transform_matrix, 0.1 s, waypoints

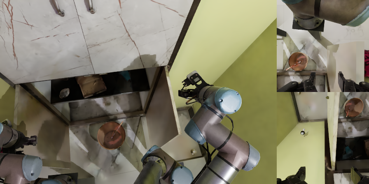R 370 -360 1389, 49 -2 -87, 0 100 -2, 88. L 220 407 1208, -1 0 -100, -9 100 0, 47. Camera 52 -32 2183, 38 -10 -92, -9 -99 7
right matrix: -0.872 -0.002 0.489 0.370 -0.011 1.000 -0.016 -0.360 -0.489 -0.019 -0.872 1.389; gripper: 0.088
left matrix: -0.996 -0.092 -0.006 0.220 -0.092 0.996 0.001 0.407 0.006 0.002 -1.000 1.208; gripper: 0.047

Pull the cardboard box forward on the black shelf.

left matrix: -0.996 -0.092 0.007 0.219 -0.092 0.996 -0.004 0.422 -0.007 -0.005 -1.000 1.197; gripper: 0.007
